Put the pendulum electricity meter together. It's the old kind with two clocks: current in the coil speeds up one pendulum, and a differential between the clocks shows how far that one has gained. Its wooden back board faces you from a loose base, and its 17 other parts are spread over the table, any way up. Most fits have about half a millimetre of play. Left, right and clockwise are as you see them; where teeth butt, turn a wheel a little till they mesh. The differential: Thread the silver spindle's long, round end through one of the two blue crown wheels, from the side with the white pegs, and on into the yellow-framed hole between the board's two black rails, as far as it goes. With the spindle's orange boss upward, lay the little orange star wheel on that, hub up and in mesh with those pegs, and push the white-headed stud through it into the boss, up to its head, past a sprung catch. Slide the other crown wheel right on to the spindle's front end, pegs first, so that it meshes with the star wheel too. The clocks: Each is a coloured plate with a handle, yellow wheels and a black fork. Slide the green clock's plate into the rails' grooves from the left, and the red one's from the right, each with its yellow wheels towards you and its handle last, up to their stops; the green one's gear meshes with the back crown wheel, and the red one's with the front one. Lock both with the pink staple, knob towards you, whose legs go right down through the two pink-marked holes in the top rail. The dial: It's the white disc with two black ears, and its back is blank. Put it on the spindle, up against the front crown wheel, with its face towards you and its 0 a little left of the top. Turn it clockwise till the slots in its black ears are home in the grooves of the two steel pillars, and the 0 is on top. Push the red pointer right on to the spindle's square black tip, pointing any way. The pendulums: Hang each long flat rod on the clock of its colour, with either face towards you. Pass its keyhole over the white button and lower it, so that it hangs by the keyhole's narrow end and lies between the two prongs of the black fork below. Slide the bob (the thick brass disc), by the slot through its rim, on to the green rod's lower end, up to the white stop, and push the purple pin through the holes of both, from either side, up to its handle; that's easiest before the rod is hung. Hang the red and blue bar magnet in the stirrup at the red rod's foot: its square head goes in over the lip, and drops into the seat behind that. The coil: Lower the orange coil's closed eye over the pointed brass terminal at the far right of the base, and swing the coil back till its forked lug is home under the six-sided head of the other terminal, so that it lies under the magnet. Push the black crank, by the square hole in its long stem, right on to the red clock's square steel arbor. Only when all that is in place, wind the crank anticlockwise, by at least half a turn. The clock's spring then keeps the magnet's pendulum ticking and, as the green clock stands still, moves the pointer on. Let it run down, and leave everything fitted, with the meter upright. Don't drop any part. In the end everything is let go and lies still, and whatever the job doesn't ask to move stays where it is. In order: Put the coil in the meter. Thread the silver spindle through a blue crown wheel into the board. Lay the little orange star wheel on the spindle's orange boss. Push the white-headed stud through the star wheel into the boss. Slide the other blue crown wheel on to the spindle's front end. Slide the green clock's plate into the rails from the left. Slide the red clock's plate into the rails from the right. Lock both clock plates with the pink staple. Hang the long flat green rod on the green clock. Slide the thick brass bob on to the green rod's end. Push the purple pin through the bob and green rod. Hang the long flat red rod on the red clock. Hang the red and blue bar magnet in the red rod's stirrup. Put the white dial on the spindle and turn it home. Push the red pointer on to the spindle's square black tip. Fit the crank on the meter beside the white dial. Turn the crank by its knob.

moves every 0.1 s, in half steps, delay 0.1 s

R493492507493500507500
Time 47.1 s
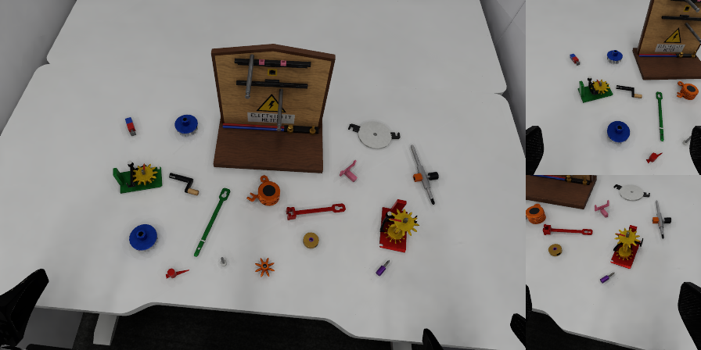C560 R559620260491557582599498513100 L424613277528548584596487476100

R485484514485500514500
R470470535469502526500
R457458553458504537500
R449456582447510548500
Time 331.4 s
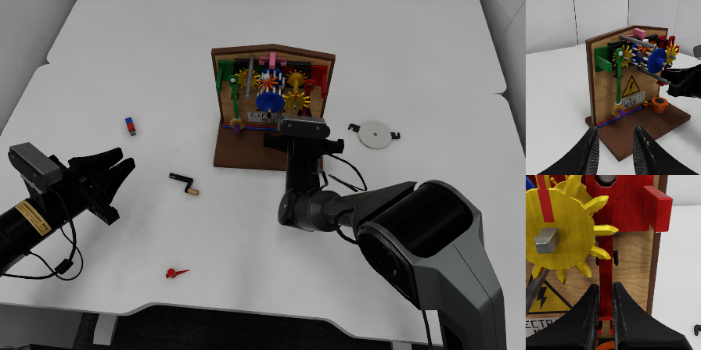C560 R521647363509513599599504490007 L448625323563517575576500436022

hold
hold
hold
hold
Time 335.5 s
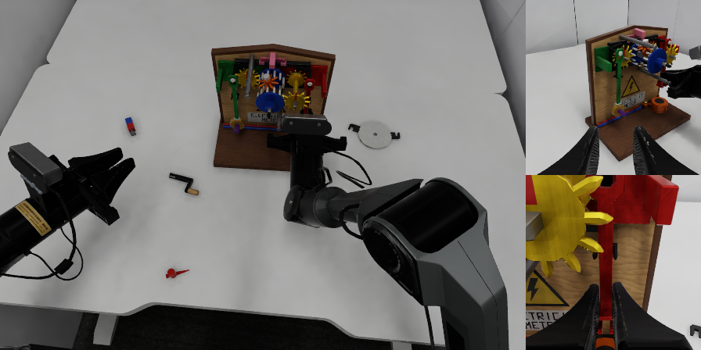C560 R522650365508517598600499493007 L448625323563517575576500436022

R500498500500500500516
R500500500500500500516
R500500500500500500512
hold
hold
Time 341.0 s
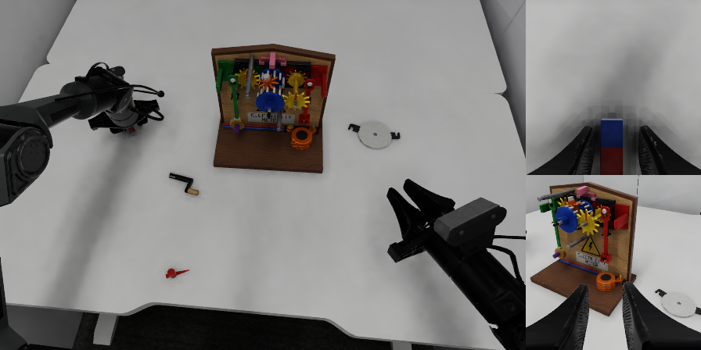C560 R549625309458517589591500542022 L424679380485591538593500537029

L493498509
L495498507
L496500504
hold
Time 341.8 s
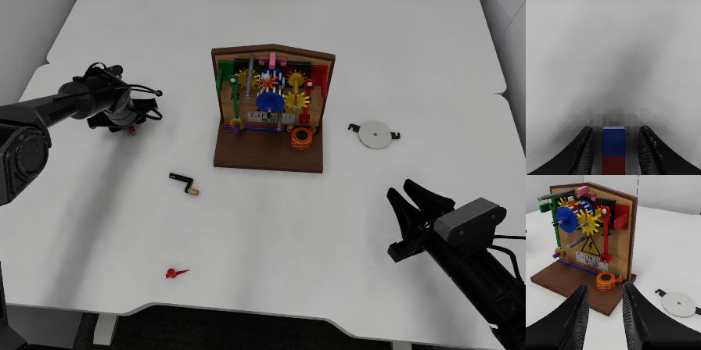C560 R549625309458517589591500542022 L424679382485591539593499537022

L500500498500500500484
L500500498500500500487
L500500498500500500487
L500500498500500500487
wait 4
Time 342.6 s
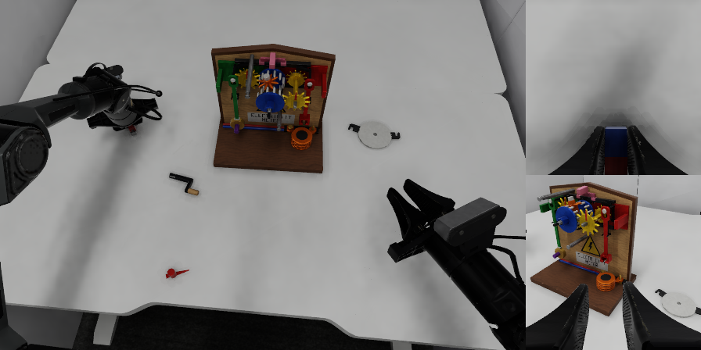C560 R549625309458517589591500542022 L424679382485591540593499537013

L500482502
L501462506502500500490
L505422506502502502490
L511386505502504504490
L535376486496528517490
L557382466491548527490
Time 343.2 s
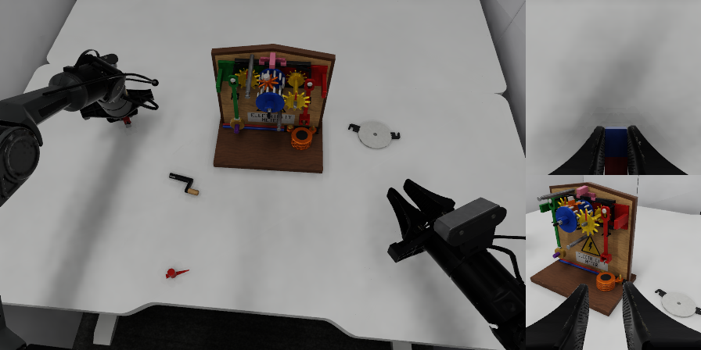C560 R549625309458518589591500542022 L423669382483590540594502535013

L581418447484570540490
L588446438481580546490
L581470433482586552490
L573484430480586555490
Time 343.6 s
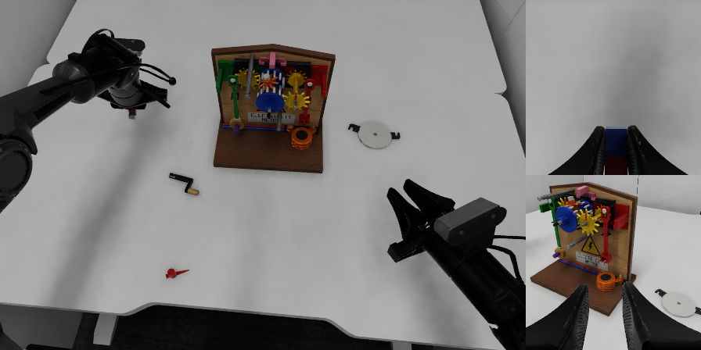C560 R549625309458518589591500542022 L435656374481590540598522499013

L567488430482586554490
L563486433484584554490
L559486435486584556490
L557486435486584556490
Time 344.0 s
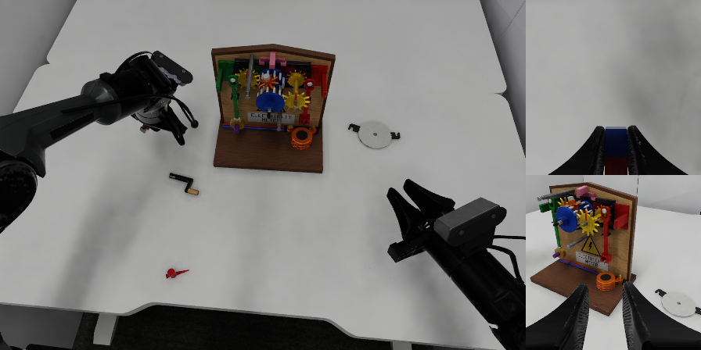C560 R549625309458518589591500542022 L446655363476587542575544452013

L554488440488584558490
L554488442490584557490
L555486450492584557490
L557486454494584559490
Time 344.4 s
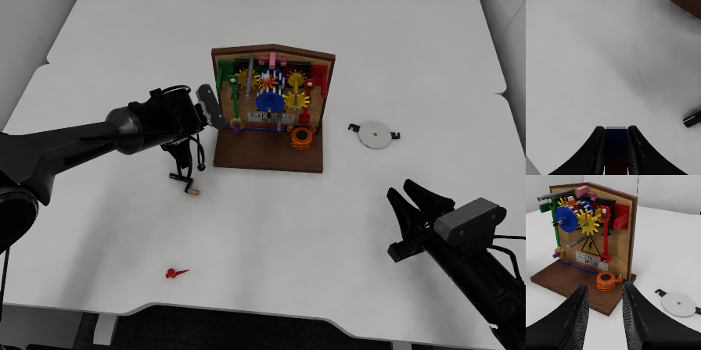C560 R549625309458518589591500542022 L456654354472583549529556422013

L562488461496584559490
L567490465499584561490
L573490472501582562490
L582494477503582562490
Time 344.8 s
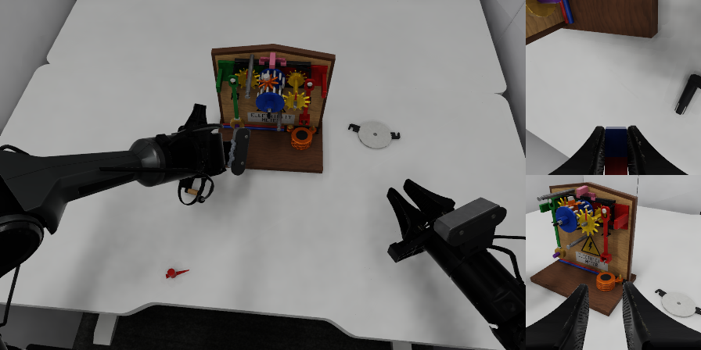C560 R549625309458518589591500542022 L467653347475576560473554420013

L595502484507580562490
L607508488509580561490
L629514498514578559490
L645518504518578556490
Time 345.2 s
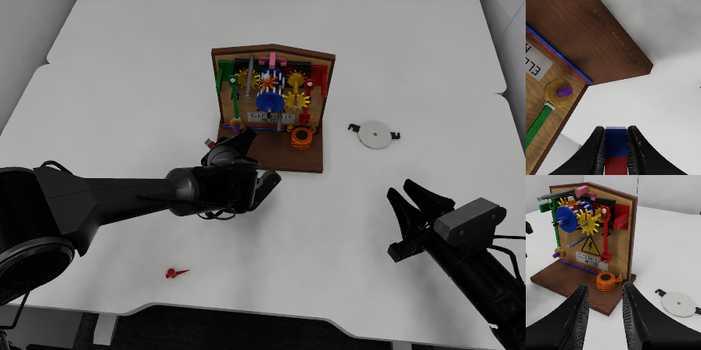C560 R549625309458518589591500542022 L482655344482568572426538445013

L651524506522574552490
L651530504522570550490
L642530511521564544490
L634530516521558542490
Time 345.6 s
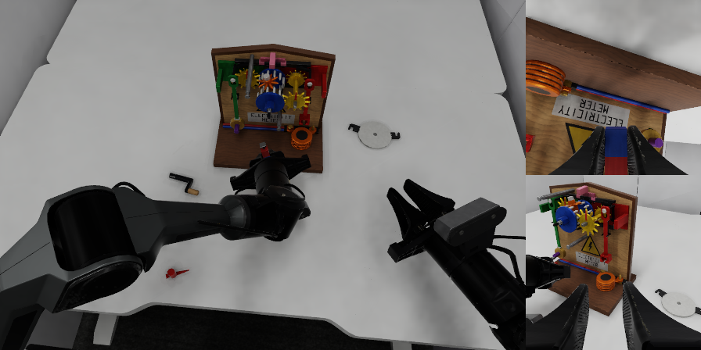C560 R549625309458518589591500542022 L505662345496557582403517484013

L595516544517540528490
L562504568514526519490
L528494569509512509490
L507488566507504505490
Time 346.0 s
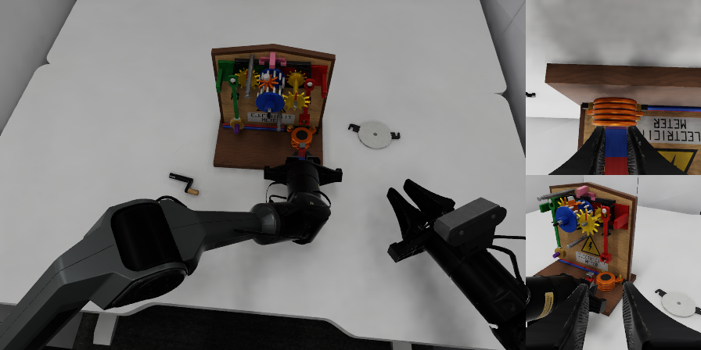C560 R549625309458518589591500542022 L521667351508552585400502508013

L501488542
L502490522
L505492506
L506492499
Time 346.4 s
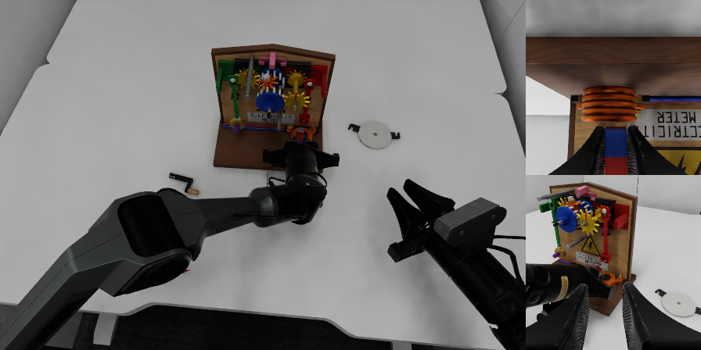C560 R549625309458518589591500542022 L520666358507551586400500509013

L506492499
L504494500
L502494500
hold
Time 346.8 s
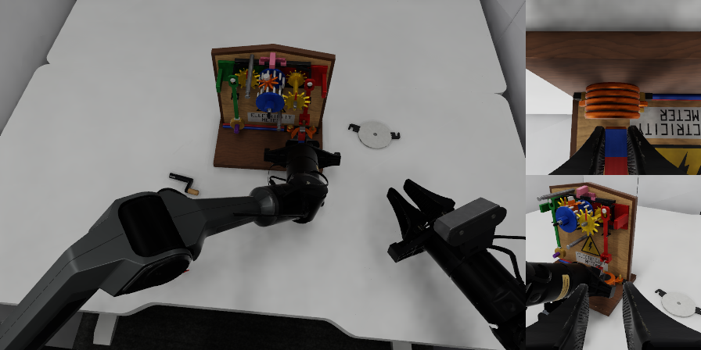C560 R549625309458518589591500542022 L521665359508550586400500509013

hold
hold
hold
hold
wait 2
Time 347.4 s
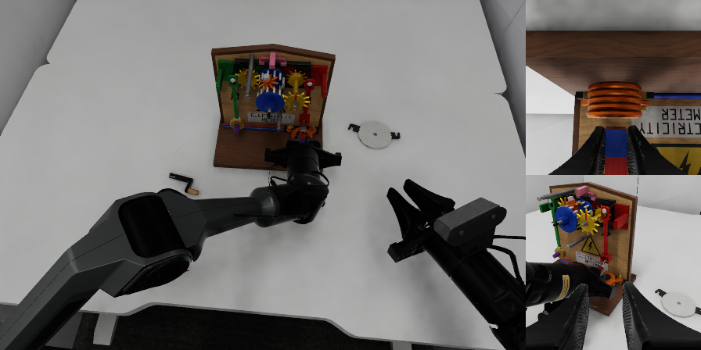C560 R549625309458518589591500542022 L521665358508550586400500509013

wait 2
L500500504
L503500506498502500490
L503500508
L501498510
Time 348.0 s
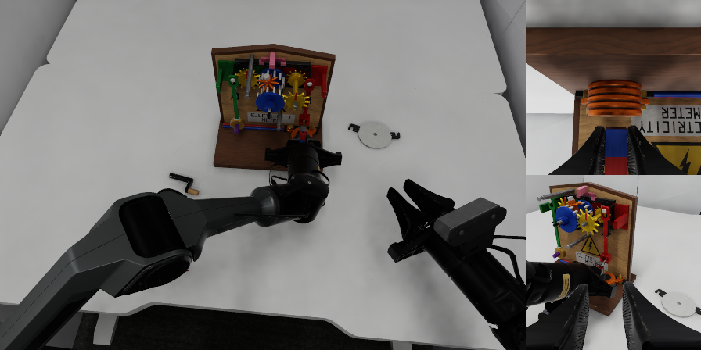C560 R549625309458518589591500542022 L521665359508550586400500509013

L501500512
L502500514498502500490
L500502514
L500504514
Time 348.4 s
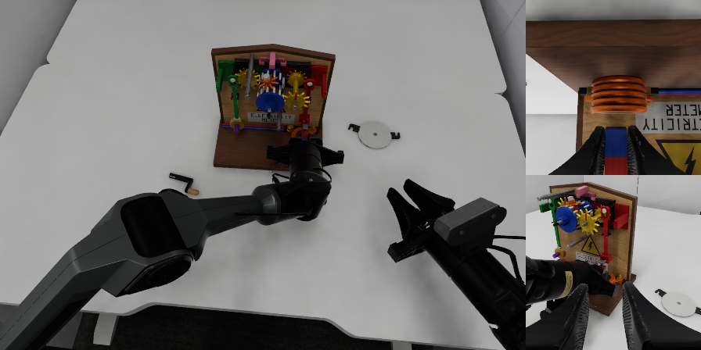C560 R549625309458518589591500542022 L522664359508551586400500510013

L499504512
L499504510
L499504508
L499504508
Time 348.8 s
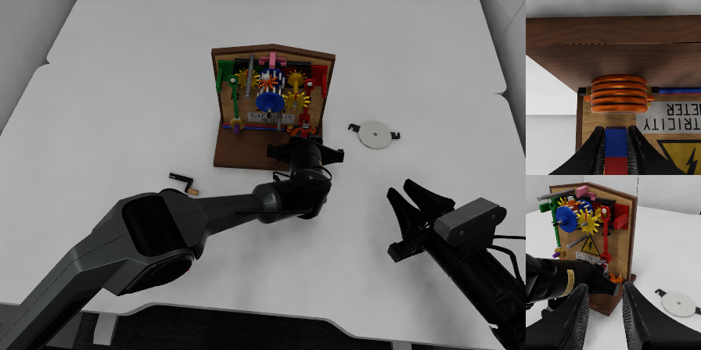C560 R549625309458518589591500542022 L522664360508551586400499510013

L501504506
L501504506
L500502504
hold
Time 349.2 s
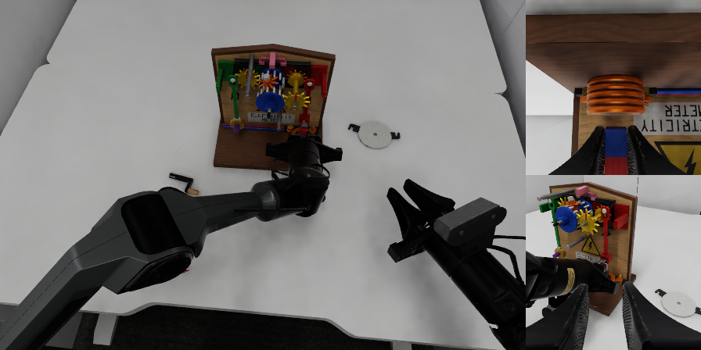C560 R549625309458518589591500542022 L521665361508551586400499510013

hold
hold
hold
L500500502
L500502502
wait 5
L500500502
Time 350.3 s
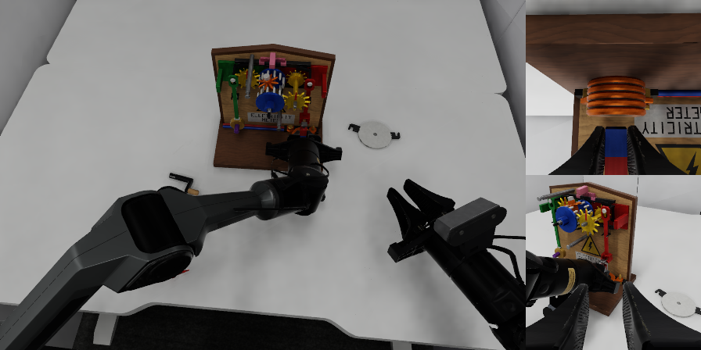C560 R549625309458518589591500542022 L521665361508551585400500510013

L500500504
hold
hold
hold
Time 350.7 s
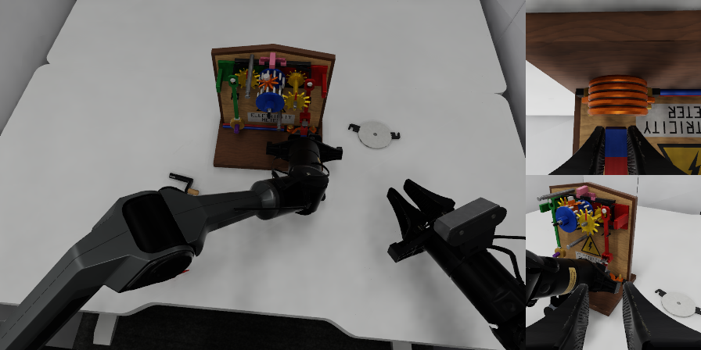C560 R549625309458518589591500542022 L522665362509551585401500510013

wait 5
L502498502
L502498504
hold
hold
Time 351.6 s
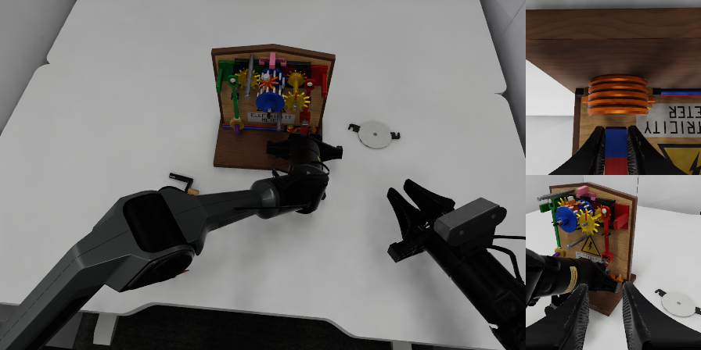C560 R549625309458518589591500542022 L522665362509551585401500510014

hold
hold
L498502502
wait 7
L500500504
L500500504
hold
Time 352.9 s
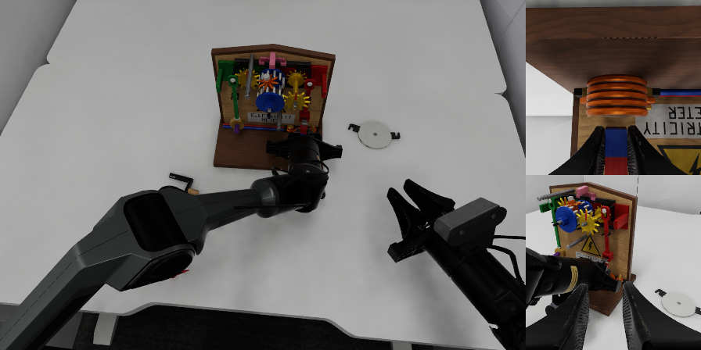C560 R549625309458518589591500542022 L522665363509551585401500510014

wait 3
L500500502
L500498504
L500500504
hold
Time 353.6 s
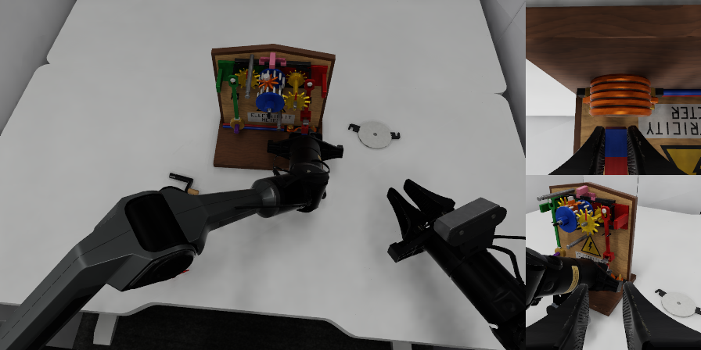C560 R549625309458518589591500542022 L522665363509552585401500511014

hold
L496498502
L496500502
L496500502
L496500502
hold
L496500502
L496500502
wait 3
L498500504
L499498506
L499498506
L498498504
L498498504
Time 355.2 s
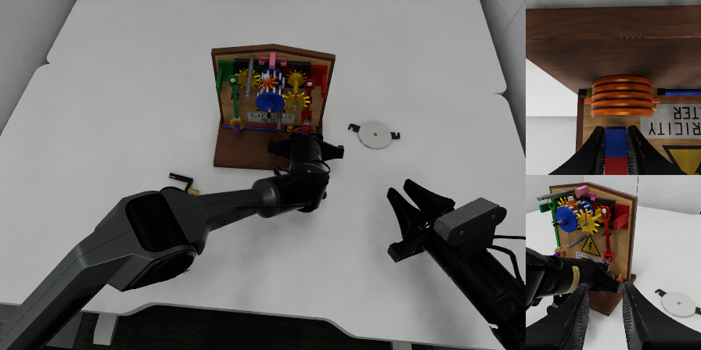C560 R549625309458518589591500542022 L523665363509552585401500511014

L498498504
L498498504
L498498504
L498498504
L498498504
L498500504
